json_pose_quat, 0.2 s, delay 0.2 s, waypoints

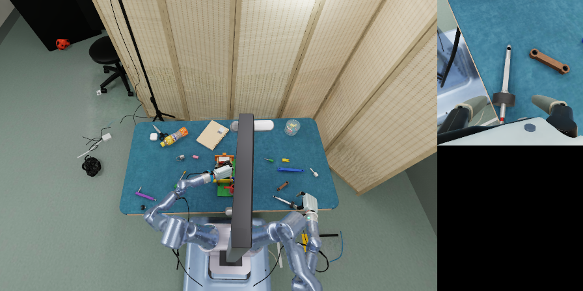R 215 -397 86, 28 49 -83, 90 -42 6, 57, tips -5 59 135, -5 135 143, -12 86 85, -30 86 81, -49 91 78. L 430 22 146, 86 -2 -52, -2 -100 -1, 65, tips -8 55 136, -8 139 145, 5 86 85, 23 87 81, 41 93 78. Camera -154 43 1403, 49 1 -87, -1 -100 -1
{"right": {"position": [0.215, -0.397, 0.086], "rotation": [0.135, -0.802, -0.519, -0.262], "gripper": 0.057, "thumb": [-0.005, 0.059, 0.135], "index": [-0.005, 0.135, 0.143], "middle": [-0.012, 0.086, 0.085], "ring": [-0.030, 0.086, 0.081], "little": [-0.049, 0.091, 0.078]}, "left": {"position": [0.430, 0.022, 0.146], "rotation": [0.002, 0.871, -0.012, 0.492], "gripper": 0.065, "thumb": [-0.008, 0.055, 0.136], "index": [-0.008, 0.139, 0.145], "middle": [0.005, 0.086, 0.085], "ring": [0.023, 0.087, 0.081], "little": [0.041, 0.093, 0.078]}}

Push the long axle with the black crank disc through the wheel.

{"right": {"position": [0.206, -0.402, 0.075], "rotation": [0.151, -0.814, -0.491, -0.272], "gripper": 0.054}, "left": {"rotation": [0.003, 0.873, -0.012, 0.488], "gripper": 0.021, "thumb": [-0.008, 0.054, 0.136], "index": [-0.007, 0.138, 0.145]}}
